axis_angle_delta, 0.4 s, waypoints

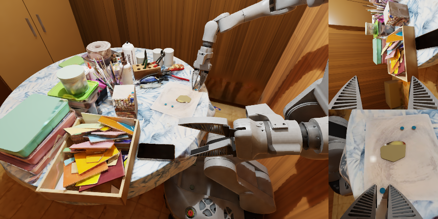R 359 -329 22, 11 41 -91, 97 -26 -1, 27. L 367 255 289, 94 0 -33, -33 2 -94, 118. Camera 373 533 668, 15 -69 -70, -98 -21 0

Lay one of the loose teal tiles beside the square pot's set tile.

right position: 0.0 0.0 0.0; rotation: 0.19 -0.96 -0.20 0.3; gripper: 0.6
